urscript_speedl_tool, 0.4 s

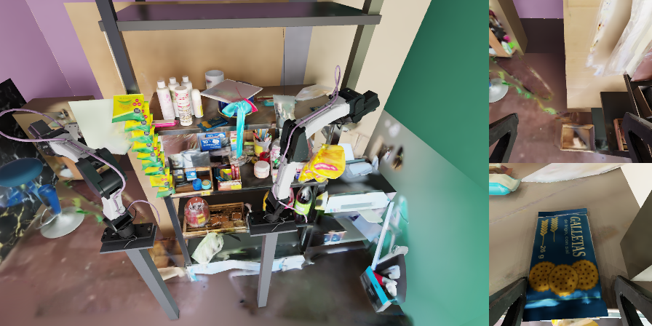R 365 496 892, -15 50 85, 99 2 16, 75. L -687 589 798, -9 56 82, 99 -3 12, 90. Camera 1281, 0 65 76, 100 0 0

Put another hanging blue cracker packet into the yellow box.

speedl(in_tool([-0.002, -0.001, -0.001, 0.00, 0.01, 0.00]), a=5) # right
rq_move(43) # right
speedl(in_tool([0.000, 0.000, 0.000, 0.00, 0.00, 0.00]), a=5) # left
rq_move(0) # left
